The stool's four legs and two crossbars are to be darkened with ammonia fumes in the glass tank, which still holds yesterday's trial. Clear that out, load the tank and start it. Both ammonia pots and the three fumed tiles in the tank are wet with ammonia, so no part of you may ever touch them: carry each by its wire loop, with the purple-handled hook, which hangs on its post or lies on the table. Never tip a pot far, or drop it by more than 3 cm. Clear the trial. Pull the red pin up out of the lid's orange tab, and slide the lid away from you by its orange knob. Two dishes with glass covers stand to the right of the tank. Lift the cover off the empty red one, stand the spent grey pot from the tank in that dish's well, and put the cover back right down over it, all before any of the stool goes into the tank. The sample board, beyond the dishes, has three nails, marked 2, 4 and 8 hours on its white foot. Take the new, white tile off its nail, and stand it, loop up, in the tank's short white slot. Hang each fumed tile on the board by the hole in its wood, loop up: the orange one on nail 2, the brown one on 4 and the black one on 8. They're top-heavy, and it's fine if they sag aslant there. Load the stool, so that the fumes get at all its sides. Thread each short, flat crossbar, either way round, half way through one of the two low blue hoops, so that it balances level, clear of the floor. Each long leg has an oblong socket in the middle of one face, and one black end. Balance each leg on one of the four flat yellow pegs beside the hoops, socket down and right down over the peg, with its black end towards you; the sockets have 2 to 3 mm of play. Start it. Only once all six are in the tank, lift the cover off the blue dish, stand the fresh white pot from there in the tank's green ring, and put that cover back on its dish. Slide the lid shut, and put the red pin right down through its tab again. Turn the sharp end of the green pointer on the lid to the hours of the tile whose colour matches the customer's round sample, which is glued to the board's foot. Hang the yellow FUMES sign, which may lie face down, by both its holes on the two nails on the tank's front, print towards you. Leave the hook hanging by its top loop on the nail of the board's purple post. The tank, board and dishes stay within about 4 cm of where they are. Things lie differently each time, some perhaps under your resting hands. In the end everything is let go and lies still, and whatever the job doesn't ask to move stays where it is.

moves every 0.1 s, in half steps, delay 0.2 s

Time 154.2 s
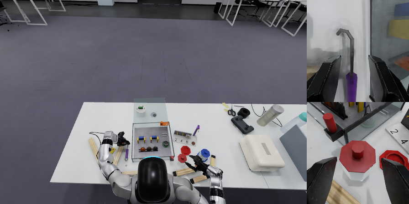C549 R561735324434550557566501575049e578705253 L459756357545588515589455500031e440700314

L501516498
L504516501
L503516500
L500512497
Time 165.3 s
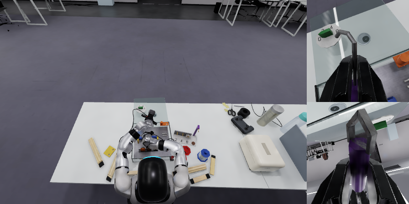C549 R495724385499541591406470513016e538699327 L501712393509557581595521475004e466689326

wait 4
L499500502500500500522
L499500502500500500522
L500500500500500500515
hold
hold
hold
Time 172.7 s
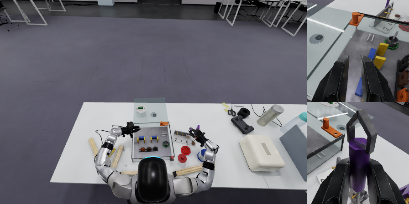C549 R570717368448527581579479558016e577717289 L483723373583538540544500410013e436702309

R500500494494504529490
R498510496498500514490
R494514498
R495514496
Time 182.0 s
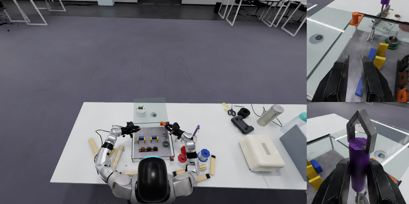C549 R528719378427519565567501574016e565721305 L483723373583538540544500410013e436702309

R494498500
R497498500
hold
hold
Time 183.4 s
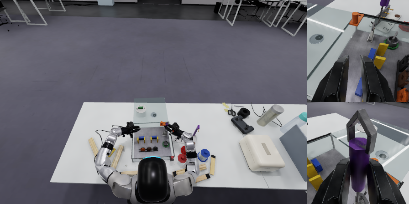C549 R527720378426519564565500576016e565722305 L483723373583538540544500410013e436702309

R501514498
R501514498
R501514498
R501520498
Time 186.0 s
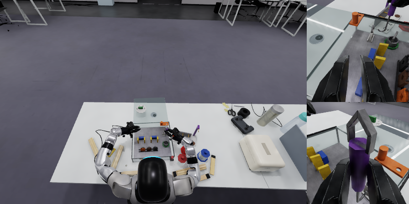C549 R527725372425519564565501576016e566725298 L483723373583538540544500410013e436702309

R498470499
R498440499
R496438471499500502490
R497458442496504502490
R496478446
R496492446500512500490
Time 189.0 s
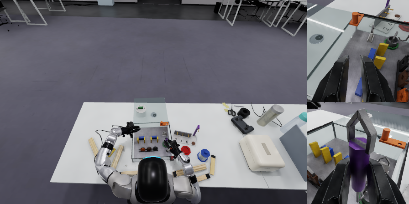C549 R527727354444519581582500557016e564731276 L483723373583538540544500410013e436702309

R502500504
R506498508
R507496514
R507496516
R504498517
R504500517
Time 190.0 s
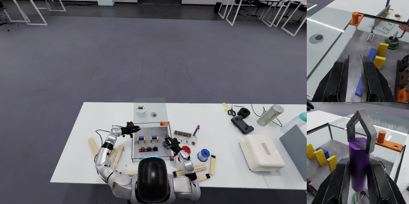C549 R528727358444519581583501556016e564731280 L483723373583538540544500410013e436702309

R500486503
R502480501
R500474500
R501474498
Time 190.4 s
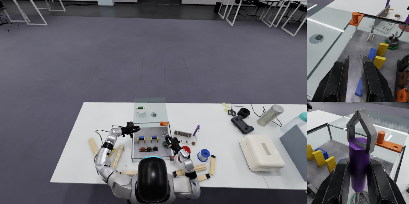C549 R528726359444519581582501557016e564731281 L483723373583538540544500410013e436702309

R501462498
R503450500
R502462501
R503484500
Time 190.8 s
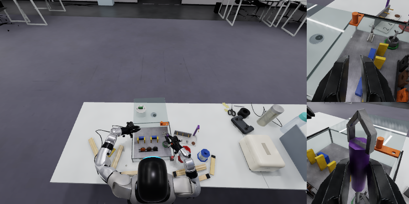C549 R528721359444519581582501557016e565731284 L483723373583538540544500410013e436702309

R503498500
R502496501
R502494501
R502496501
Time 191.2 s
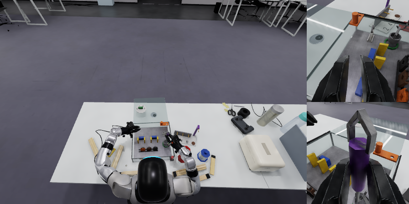C549 R528718359444519581582501557016e565730287 L483723373583538540544500410013e436702309

R502496501
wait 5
R500474500
R500450500
R500438497
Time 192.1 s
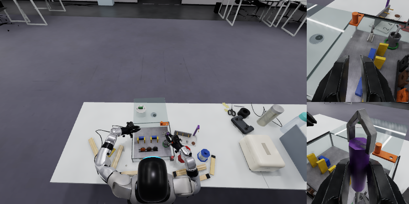C549 R528717360444519581582500557016e565729288 L483723373583538540544500410013e436702309

R501446496
R507452495493498499490
R511456493492496501490e510456553
R538468490489496501490e540454515
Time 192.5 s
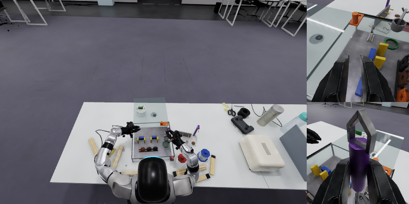C549 R528704360444516581582499557016e565725299 L483723373583538540544500410013e436702309

R557472486489496504490
R545482491493498505490
R550494488496502505490
R562504482496506502490e550486427
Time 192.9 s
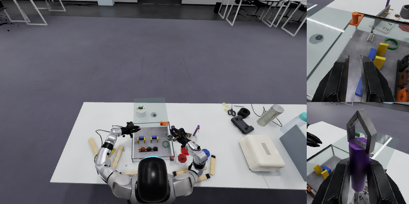C549 R535697358443519580581500558016e570718302 L483723373583538540544500410013e436702309

R567500486499510502490e548482425
R561498484502508504490
R564500481506508505490
R567504483504512501490
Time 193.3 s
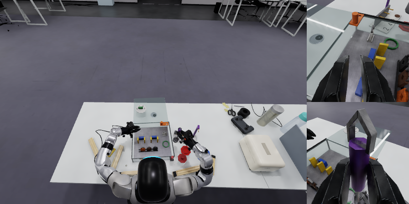C549 R545698355445522581583502556016e578716292 L483723373583538540544500410013e436702309

R567508483506516500490
R571518482504518498490
R564522484504516498490
R553532487504516498490
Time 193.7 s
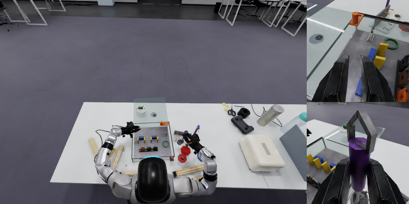C549 R555701351449521584586503551016e579717281 L483723373583538540544500410013e436702309

R543544490504518498490
R538550490503518497490
R522530495501510496490
R511528499500504497490
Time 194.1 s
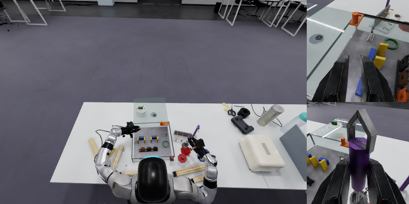C549 R564708348458519589591503542016e576721272 L483723373583538540544500410013e436702309

R506532500
R506536500
R506524500
R504522498
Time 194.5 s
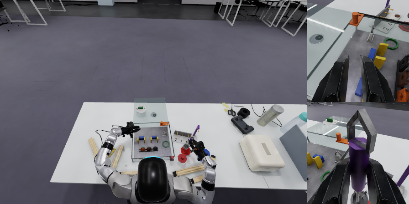C549 R565712348460518590592501540016e573723269 L483723373583538540544500410013e436702309

R504524498
R504526498
R504524498
R504524498
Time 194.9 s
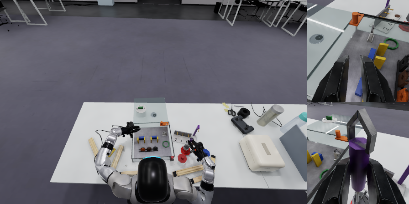C549 R565715348460518590592501540016e572724268 L483723373583538540544500410013e436702309

R504522498
R504518495
R504512495
R504508495
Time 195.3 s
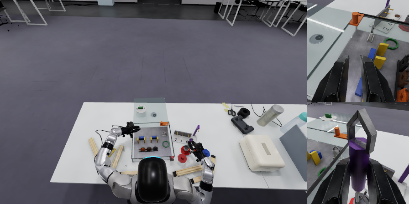C549 R565718348461518590592501540016e570725267 L483723373583538540544500410013e436702309

R504508498
R504508498
R504508498
R503506497
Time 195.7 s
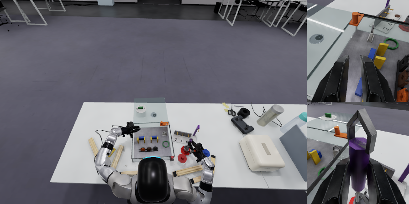C549 R565719348461518590592501540016e570725267 L483723373583538540544500410013e436702309

hold
hold
hold
hold
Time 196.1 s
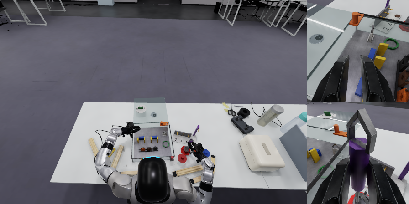C549 R566719348461519590592501539016e570725266 L483723373583538540544500410013e436702309

R500504500
R502506501
R500508500
R500510500
R500510500
R500508500
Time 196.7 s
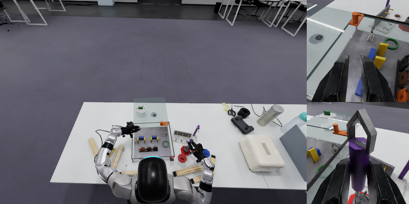C549 R566721348461519590592501539016e570725266 L483723373583538540544500410013e436702309

R500508500
R500510500
R500510500
R500510500
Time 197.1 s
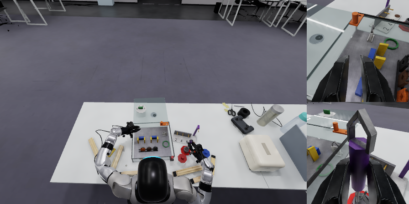C549 R566722348461519590592501539016e569726266 L483723373583538540544500410013e436702309

R497514500
R497518500
R498520499
R500520500
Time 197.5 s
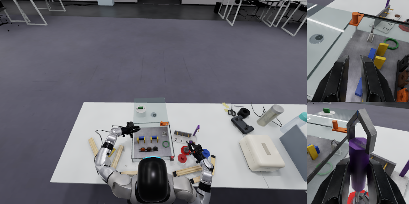C549 R566724348461519590592501539016e568726265 L483723373583538540544500410013e436702309

R497514497
R497506495
R493502486
R489498482
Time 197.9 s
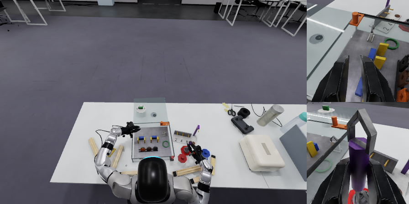C549 R566727348461520590592501539016e567727264 L483723373583538540544500410013e436702309

R489496482
R492494491
R493494489
R492494488
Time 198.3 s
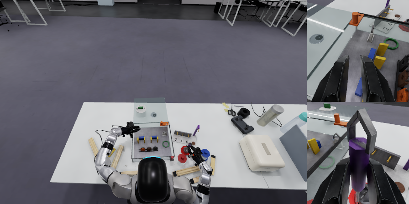C549 R565728345462520590592501539016e566727262 L483723373583538540544500410013e436702309

R492496485
R490494487
R493496489
R495494496
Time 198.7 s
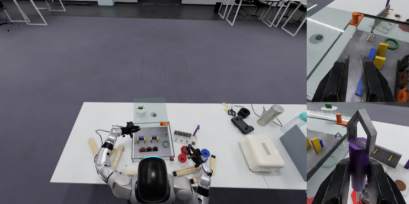C549 R564728343462520590592501539016e565727260 L483723373583538540544500410013e436702309

R498496499
R497496500
R497496500
R497496500
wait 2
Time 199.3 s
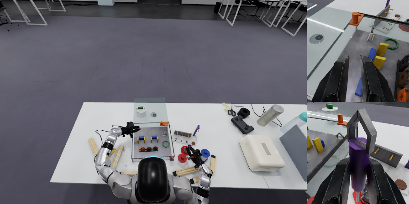C549 R563727342461520590592501539016e564727259 L483723373583538540544500410013e436702309

hold
hold
R500480500
R500460500
R500448500
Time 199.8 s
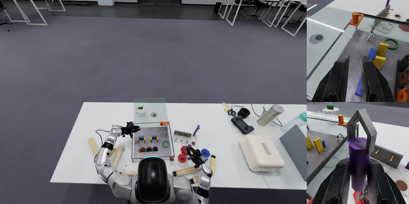C549 R563727342461519590592501540016e565726259 L483723373583538540544500410013e436702309

R501446498
R482442511498488499490
R462438523497472497490
R441454529496470499490
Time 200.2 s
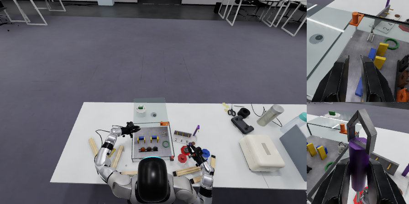C549 R562717342459519589591500541016e569724262 L483723373583538540544500410013e436702309

R437478528495476503490
R431492528495480503490
R425498523494482500490
R422502517494484500490
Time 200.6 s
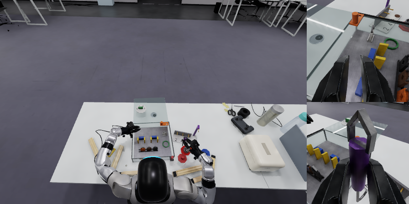C549 R552708348445519581582498557016e576720273 L483723373583538540544500410013e436702309

R420506513494486500490
R418506509496488499490
R418508504496490499490e489502546
R418510501494490500490e487502546
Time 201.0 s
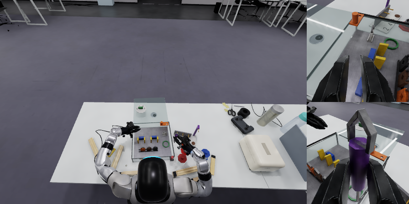C549 R538707351437520575576498565016e576721283 L483723373583538540544500410013e436702309

R417512495494490500490
R416510491496490502490
R427512490497492500490
R429512487497494500490
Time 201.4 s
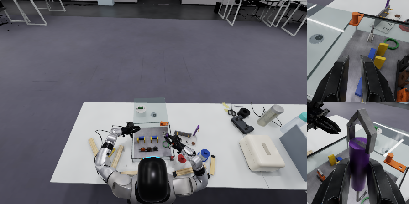C549 R523707351433521571572499569016e573722292 L483723373583538540544500410013e436702309

R425514486497496500490
R432512484497494500490
R433516483497494500490e471506528
R429516481e465508525
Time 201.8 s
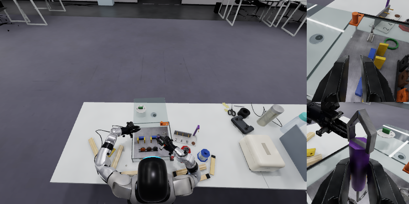C549 R510708349430520568570499572016e566725299 L483723373583538540544500410013e436702309

R420512477499494502490
R417516474500494503490
R424524475
R439522482
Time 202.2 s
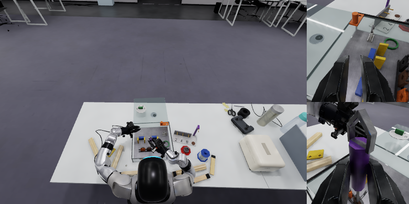C549 R498711345428521566567500574016e559727303 L483723373583538540544500410013e436702309

R454528487503498500490
R464532490e501510483
R470530492
R477516493
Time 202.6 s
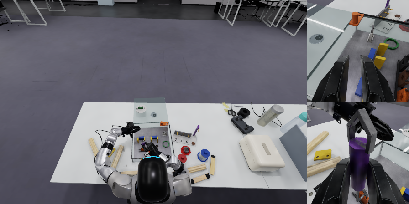C549 R488715341427521565567500575016e552730302 L483723373583538540544500410013e436702309

R487514497
R493516499
R494518500
R494512500
